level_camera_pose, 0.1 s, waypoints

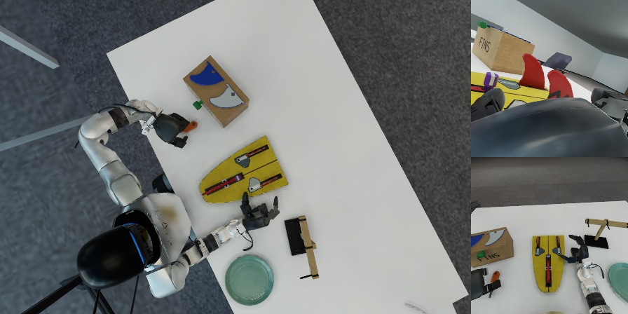R 87 977 -94, 0 -22 98, 92 -37 -9, 96, tips -31 27 119, -31 140 121, -53 48 55. L -198 1008 140, 21 97 10, 47 -1 -88, 50, tips 28 52 122, 32 119 119, 58 47 55. Camera 1049, 0 100 4, 100 0 0
R522744227500478598592463491096t500500500i500500500m500500500 L450752285521597510547499412050t500500500i500500500m500500500

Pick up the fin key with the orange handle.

L451751287522597512548499412047
